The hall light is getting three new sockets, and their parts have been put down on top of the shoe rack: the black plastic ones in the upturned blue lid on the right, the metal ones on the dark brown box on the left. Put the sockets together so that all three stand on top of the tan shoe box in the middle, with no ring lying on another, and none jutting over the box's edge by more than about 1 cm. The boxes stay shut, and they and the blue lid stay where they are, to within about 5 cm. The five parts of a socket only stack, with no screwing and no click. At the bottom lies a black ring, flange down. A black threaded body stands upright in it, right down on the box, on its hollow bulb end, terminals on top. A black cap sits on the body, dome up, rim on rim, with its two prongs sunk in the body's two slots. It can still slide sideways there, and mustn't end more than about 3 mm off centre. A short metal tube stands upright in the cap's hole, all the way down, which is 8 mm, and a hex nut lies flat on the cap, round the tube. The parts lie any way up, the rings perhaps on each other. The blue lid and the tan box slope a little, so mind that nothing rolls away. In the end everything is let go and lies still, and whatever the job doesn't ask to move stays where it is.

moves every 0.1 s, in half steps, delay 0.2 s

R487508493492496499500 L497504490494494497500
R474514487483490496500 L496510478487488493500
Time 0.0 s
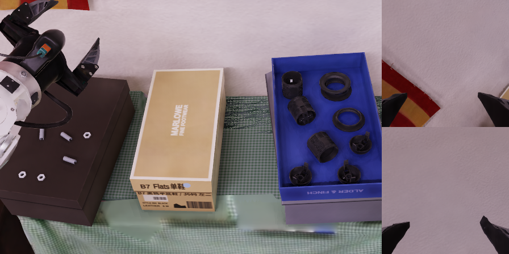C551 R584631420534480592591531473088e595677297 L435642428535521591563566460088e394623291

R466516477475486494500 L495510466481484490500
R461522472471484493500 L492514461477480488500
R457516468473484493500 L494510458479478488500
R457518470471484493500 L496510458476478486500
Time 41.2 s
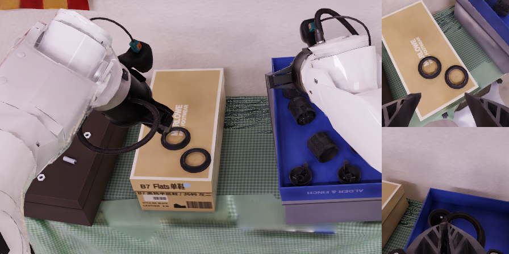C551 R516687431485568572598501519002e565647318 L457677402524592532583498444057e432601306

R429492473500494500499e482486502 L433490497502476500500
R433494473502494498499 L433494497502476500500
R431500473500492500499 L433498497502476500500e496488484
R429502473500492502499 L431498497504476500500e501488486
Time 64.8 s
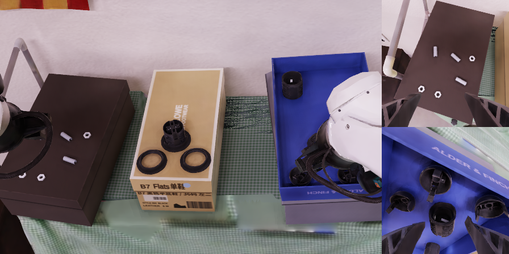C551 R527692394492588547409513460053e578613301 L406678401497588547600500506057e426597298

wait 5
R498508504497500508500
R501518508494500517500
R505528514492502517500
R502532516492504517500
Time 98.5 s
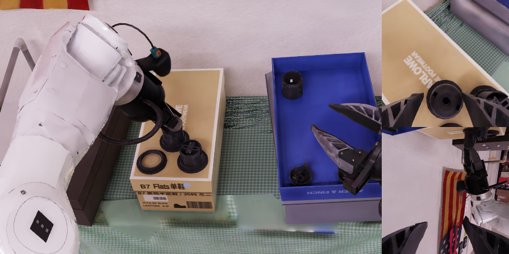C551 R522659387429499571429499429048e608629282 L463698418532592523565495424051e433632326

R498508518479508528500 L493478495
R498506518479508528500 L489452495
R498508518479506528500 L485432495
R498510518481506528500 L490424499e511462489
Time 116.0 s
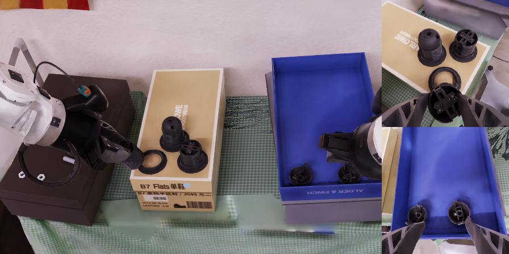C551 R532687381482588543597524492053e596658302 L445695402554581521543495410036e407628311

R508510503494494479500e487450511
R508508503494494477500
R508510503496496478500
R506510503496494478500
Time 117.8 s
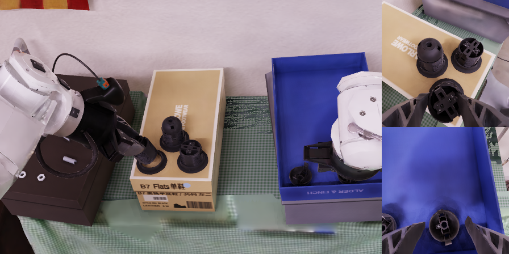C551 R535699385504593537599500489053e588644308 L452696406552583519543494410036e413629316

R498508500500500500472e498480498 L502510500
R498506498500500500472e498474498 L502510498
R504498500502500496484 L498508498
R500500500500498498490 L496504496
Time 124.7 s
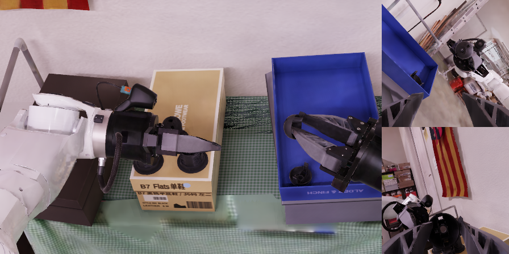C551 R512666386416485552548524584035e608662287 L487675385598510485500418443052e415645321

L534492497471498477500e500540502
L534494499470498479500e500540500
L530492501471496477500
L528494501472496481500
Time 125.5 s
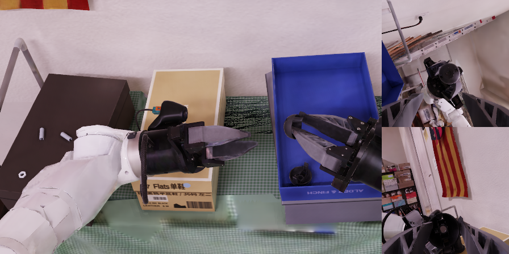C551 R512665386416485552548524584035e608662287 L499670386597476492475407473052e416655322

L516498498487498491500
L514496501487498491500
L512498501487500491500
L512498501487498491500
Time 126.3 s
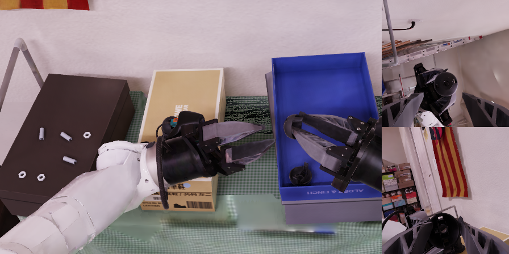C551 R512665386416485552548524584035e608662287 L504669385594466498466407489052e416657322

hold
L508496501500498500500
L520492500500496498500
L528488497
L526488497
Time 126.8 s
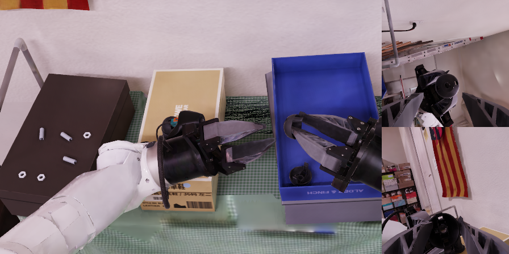C551 R512665386416485552548524584035e608662287 L506669386594466500466407488052e416657322

L524488498
L522490498500498500500
L518492498
L516492496
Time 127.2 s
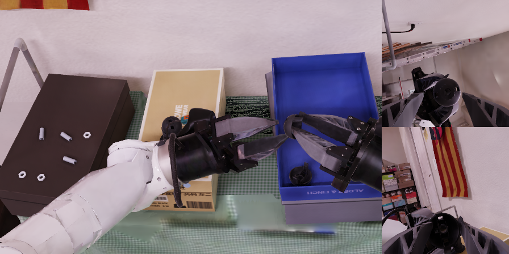C551 R512665386416485552548524584035e608662287 L511667386594466501466407488052e417656322

L512492499
L514492499
L514492499e513488507
L510494499500500500472e511488507
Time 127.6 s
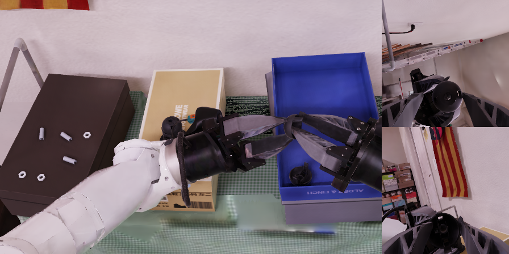C551 R512665386416485552548524584035e608662287 L513666386594466502466407488052e418655323

L506498497500502500472
L502500500500502500484
L502500498500500500491
L502500498500500500491
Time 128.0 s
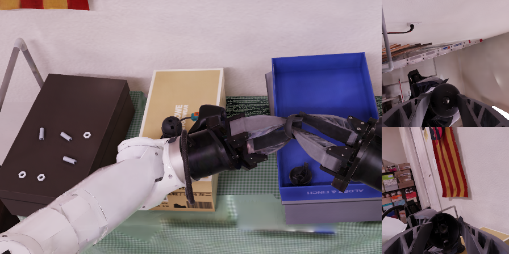C551 R512665386416484553548524584035e608662287 L514665386594466501466407488035e419654323

L502500498500500500491
hold
hold
hold
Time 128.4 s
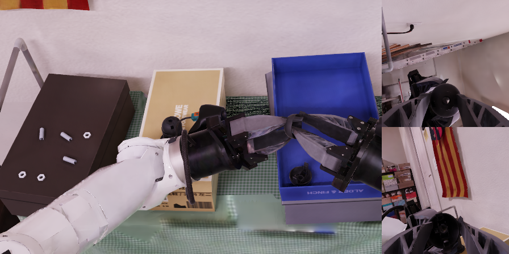C551 R512665386416484552548524584035e608662287 L514665386594465502466407488035e419654323

hold
R500500500500500500518
R500500500500500500518
R500500500500500500512
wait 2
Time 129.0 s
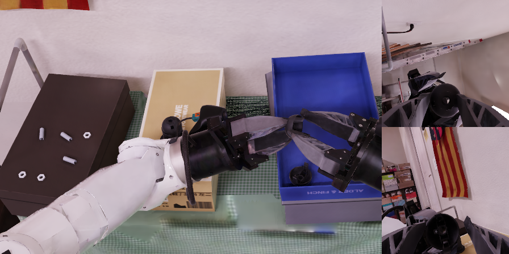C551 R512665386416484552548524584052e609662287 L514665385594465501466407488035e419654323

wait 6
R517504490 L486506501502500502490
R532506479 L470512501502500504490
R544512475498502496461 L458516506505496514490
R544516475495502490461 L456520506510492521490
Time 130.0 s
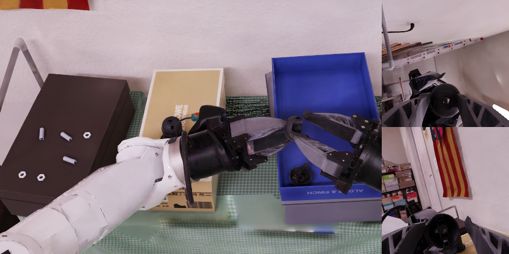C551 R515666384416484552548524584052e610661284 L512666385594467500467407487034e417653322

R531520487490500483476 L461514508515492527490
R518518496487500475495 L465514508517492530490
R506516503487502471500 L465510508519490530490
R503514508487502469500 L465510508517490530490
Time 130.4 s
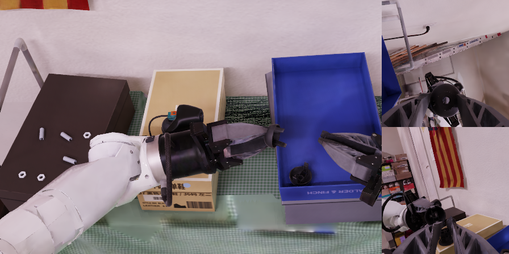C551 R521671381415499553551525582014e613658279 L505671387599486503487404476034e412649319

R499516506487500469500 L465510508517492530490e475458476
R499514508487500469500 L465508508517492530490e477458476
R501518510485500469500 L466510505517492532490
R501516510487502469500 L466508505517492530490
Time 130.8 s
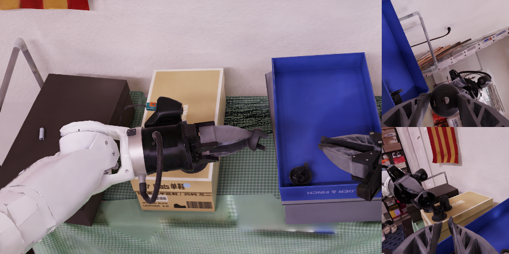C551 R521676382418524552557521579014e613654281 L498675388599509509512407464034e406642314

R501516510487502469500 L466508505517490530490
R499516510485500469500 L466510505517490530490
R501516512487500467500 L466508505517492528490
R501516512487500467500 L466510505517492530490
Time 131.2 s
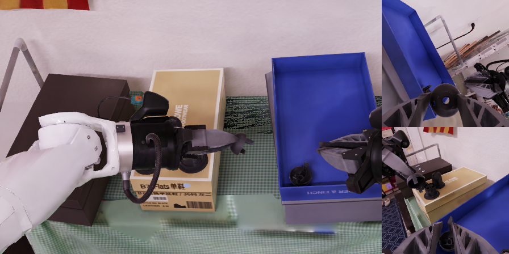C551 R521680383427549548562517577014e609649286 L492678390593531518536418455034e402635309

R499516510485500469500 L466510505517492530490
R499518510485502469500 L468508505517492530490
R501518512487502469500 L468510505517492530490
R501518510487500469500 L470510503517494530490
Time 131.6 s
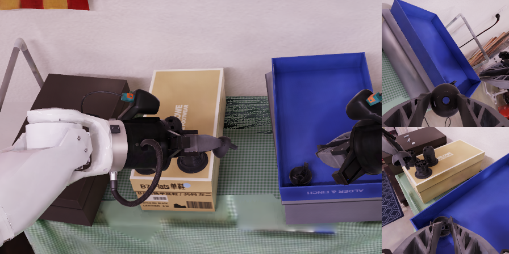C551 R522685385441570541565511575014e603642294 L485682391582549529556436448034e399631304

R499514508487500473500e455450531 L468512503517494530490
R499510508490500479500e456446525 L470512505517492530490
R505504508497500486500 L470512505517492530490
R504502504 L470512503517492530490
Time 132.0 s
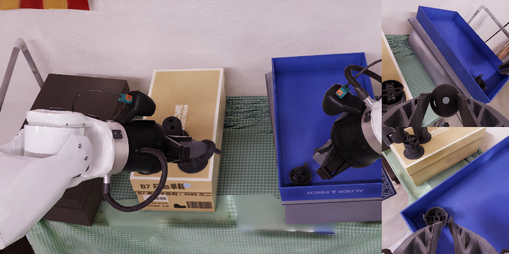C551 R521689386456583534567505574014e596636300 L478685393567562540572458445034e397628300

L470512503517492530490
Re491468495 L474512501515494529490
Re489460493 L486508499508498517490
R506498501 L488508499507498513490
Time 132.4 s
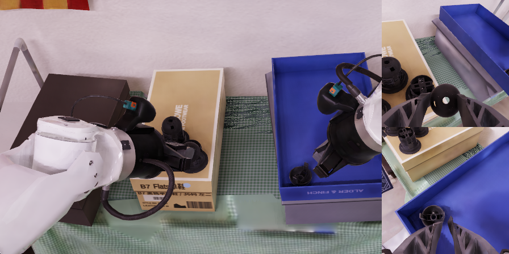C551 R521689386456583533567505574014e593632301 L471688394549570552582483446034e396626297

L482510502508496517490
L488508499508496515490
Re487462493 L490506501507498513490
Re483458494 L490508499505498514490
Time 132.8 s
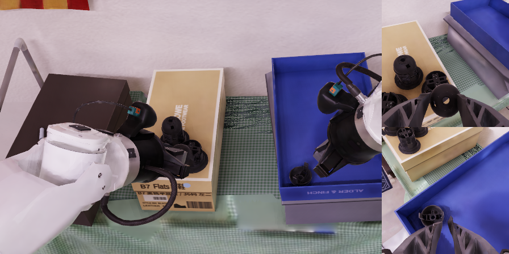C551 R522689386458584534567504574014e592628301 L468689395539571558585495448034e396625297

R508500501 L488508501505496514490
L490508499507498513490
L494506499503500508490
Re487474495 L500504498
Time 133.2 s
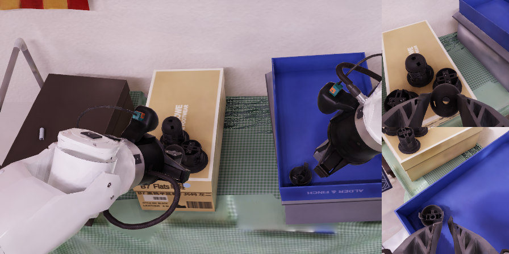C551 R522689387458584534567504574014e590624300 L465690396531572563586506450034e397624297

Re488476497
R504498502
hold
hold
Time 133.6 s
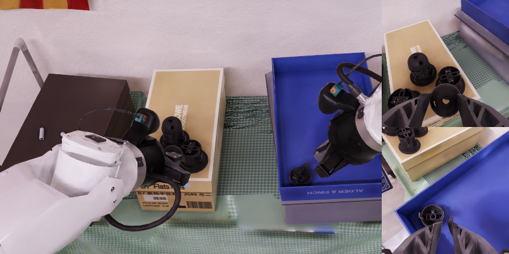C551 R522689387458584534567504574014e589622300 L465690396530572562586507450034e397623297

hold
hold
hold
hold
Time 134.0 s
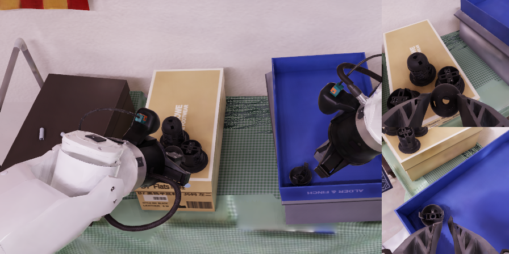C551 R522689386457584534567504574014e589622300 L465690396530572562586507450034e397623297

hold
R495510507500492502500 L507502509
R489520511500486502500 L516502520500498498490
R487532513498486500500 L525504532
R485536514498486500500 L528506537
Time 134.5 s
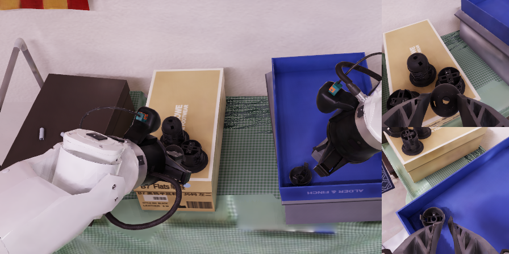C551 R521690388455583532563504578014e588623301 L466691397531572562587506450034e399623299

R487534511500492500500 L523510532500500498490
R491528507 L519512524
R492520505e487500507 L509512511
R494514505e486496505 L506510503
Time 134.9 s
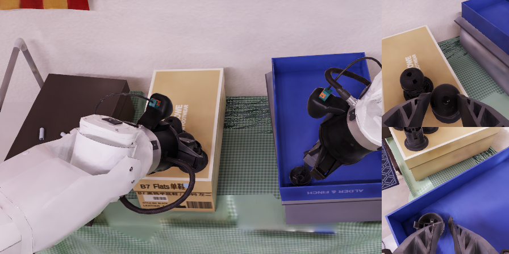C551 R518696390452583528557505582014e584625305 L470692404531572562587505451034e403622304

R500508504500502498486 L504508500
R502500502500502498486 L502508500
L500506498
L500504496
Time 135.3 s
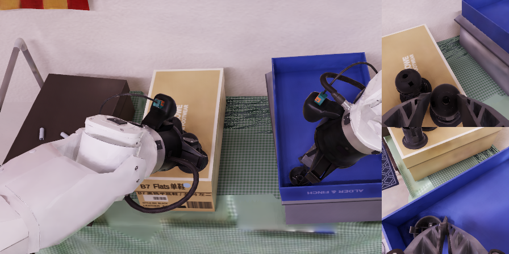C551 R517698390453583528558505582001e583625306 L471694404531572562587505451034e405622305

L499504494496500500490
L497504494492500503490
R500498500 L498502496484500506490
R500494500 L502500500481500506490
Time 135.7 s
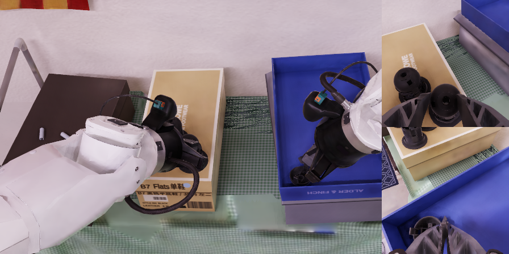C551 R517697390453584528558505582001e583624305 L471695403531574560587504451034e406622306

R500480502 L503496506479500506490
R500474502 L505498506479500506490
R498478502 L505498508486500505490
R498482502 L505500506488502505490
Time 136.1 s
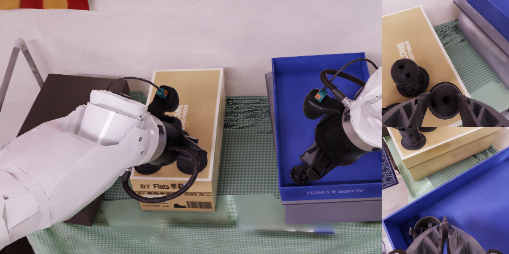C551 R517695390453584528558505581001e582624305 L470695403527584547587500451034e411620309

R498482500 L502502502488502503490
R498480502 L502500504488500503490e537482512
R496482500 L502502504488500503490e541480512
R498488500 L499496506495500507490
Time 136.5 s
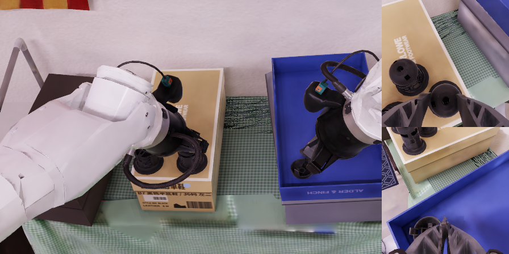C551 R517692391453584528558505581001e582622305 L471696403526589538587496450034e417618312

R498494500 L500498504492500505490
R498496500e492490499 L500502502488500503490
Re492488499 L503504506494500503490e535488508
L505504508e530484503
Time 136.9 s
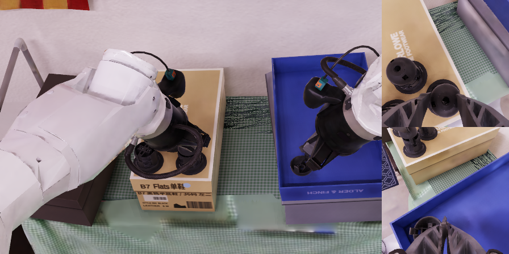C551 R517690391453584528558505581001e581621305 L471695404523592532587496450034e423616314

L499500506
L500496504
hold
hold
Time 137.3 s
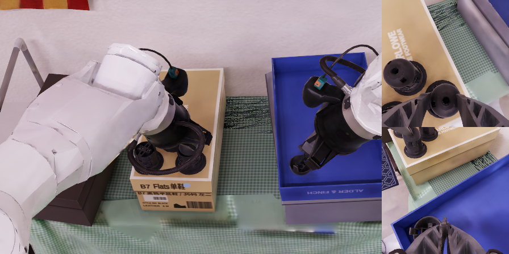C551 R517690391453584528558505582001e581620304 L471696404522592531587496450034e427615315

hold
hold
hold
hold
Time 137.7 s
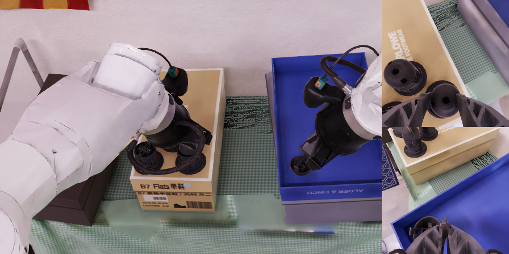C551 R517690391453584528558505581001e581620304 L471696404522592531587496450034e426614315

hold
L498494500
L498486502
L498476496504500498490
L495466492510500497490e495466472
L486466481519502494490e471456451
L479466472528502495490
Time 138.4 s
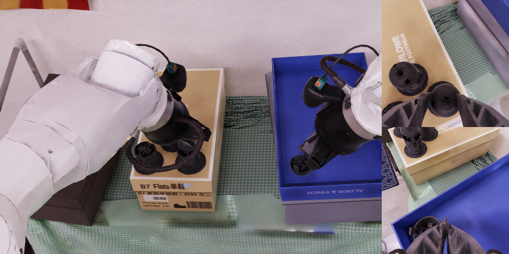C551 R517690391453584528558505581001e581620304 L471692404524591535587496450034e424612312

L478484466525502491490
L483496472521502492490
L483506476515500492490
L490504483512500495490
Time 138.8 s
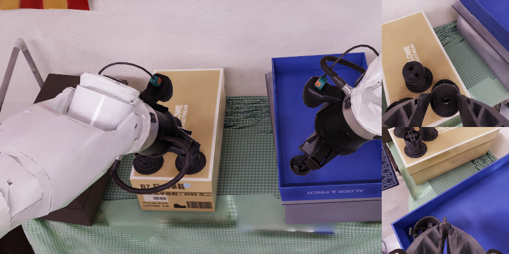C551 R517690391453584528558505581001e581620304 L467688399528581551586503449034e416607303

L493506487508500497490
L495508488508500497490
L493510489508500497490
L493512489508500497490
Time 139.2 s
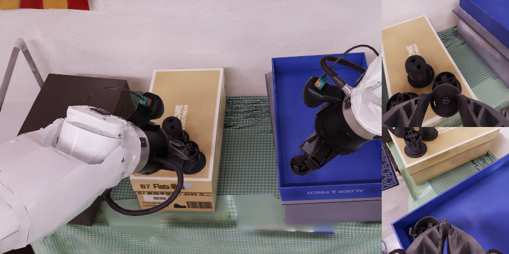C551 R517690391453584528558505581001e581620304 L466689397530576557586505449034e409608298

L495510490508500495490
L497508492
L498504496
hold
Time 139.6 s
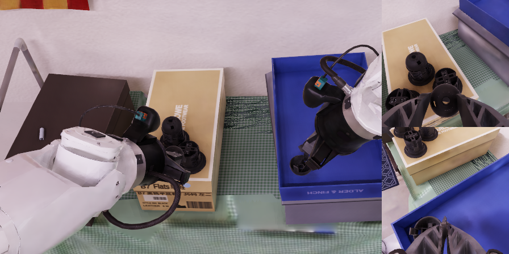C551 R517690391453584528558505581001e581620304 L465691395532573561586505449034e406610296

hold
L505500510500498500490
L512500521500494500490
L521502532502492500490
L524506534502492500490
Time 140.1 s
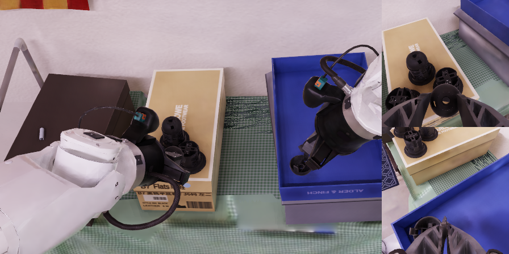C551 R517690391453584528558505581001e581620304 L466690397530573562587505451034e407610298

L516506520
L514508515500496502490
L512510517
L511512509
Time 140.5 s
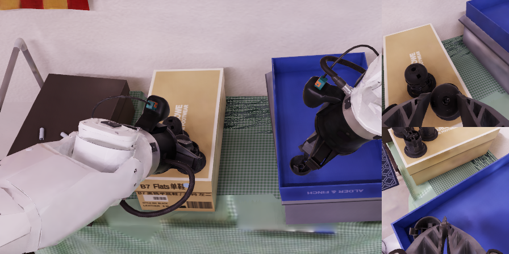C551 R517690391453584528558505581001e581620304 L468691402527572564590506456034e411610302

L504514502
L504512500
L502512498
L502508496
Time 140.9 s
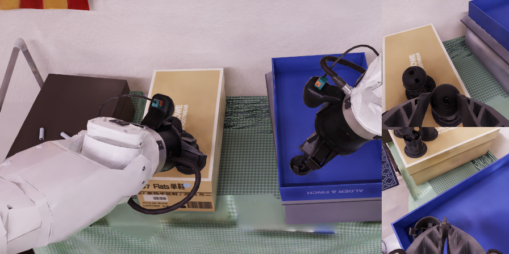C551 R517690391453584528558505581001e581620304 L470693404527572564590506456034e413611304

L501506494
L499506494496498500490
L498504496492498501490
L500502498484500504490
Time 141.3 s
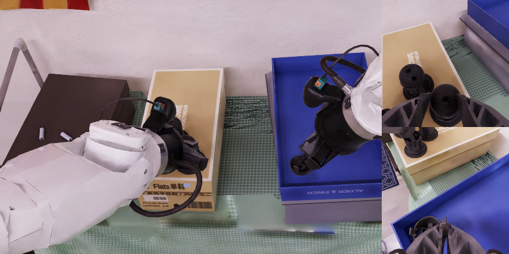C551 R517690391453584528558505581001e581620304 L470694403526573563590505456034e414610304

L504500502478502504490
L507498505477502506490
L505500506475500507490
L507502505475500507490
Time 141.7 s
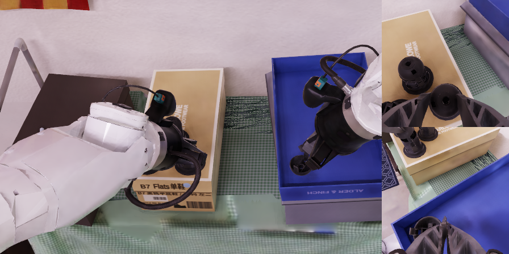C551 R517690391453584528558505581001e581620304 L469694402524582552590502456034e418610307

L505504506475500507490
L505506506478502504490
L507506505484502504490
L505506506492500503490
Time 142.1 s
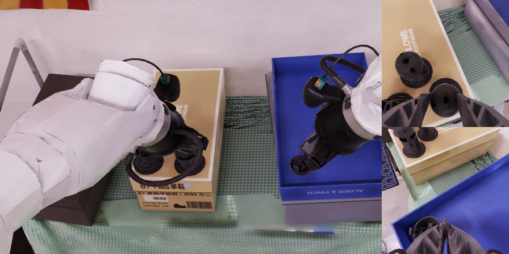C551 R517690391453584528558505581001e581620304 L469694403520591536590497456034e425610311

L507504507e527492505
L504504504e520492502
L500502502
hold
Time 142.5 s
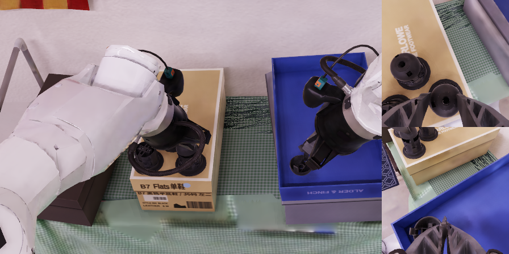C551 R517690391453584528558505581001e581620304 L470696404519593532590497456034e429611314

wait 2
R502490500507498507500 L502502500
R502482498512496515500 L502506500
R506472495518494522500 L502508498
R506466495523492526500 L502510498
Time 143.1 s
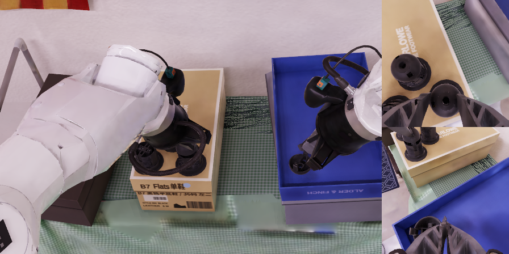C551 R517688391448580531556504583001e584621302 L470696404519592533590497456034e431610314

R509464493521494526500 L500508498500500500519e516490498
R507464493521494528500 L500506498500500500519e520488498
R505466493523494528500 L500500498500500502512
R507470493521494528500
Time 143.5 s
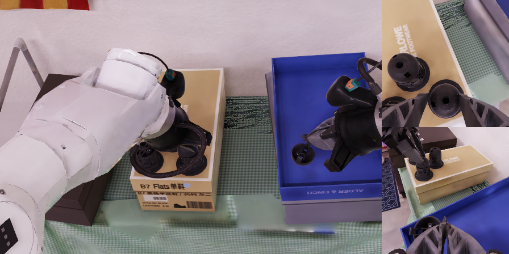C551 R518680390432562540551500586001e595624296 L470697404520592533590497456050e432610314

R507468493521492528500
R507468493523494526500
R507468491523494526500 L498492496
R507468491521492528500 L495482494e515480488
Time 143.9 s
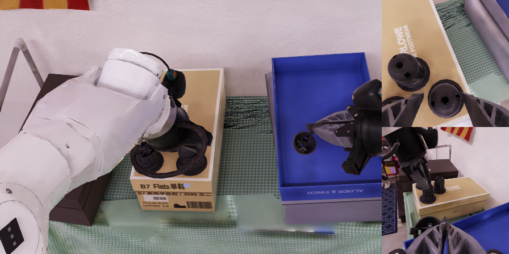C551 R519672389420539545547495588001e602630291 L470697404519592533590497456051e433608313

R509470493521492528500 L495464490500500498500e512474481
R510470495521494528500 L497454490500500498500
R510468495521494526500 L507456489496500484500
R508468495521494526500 L513466489494500477500
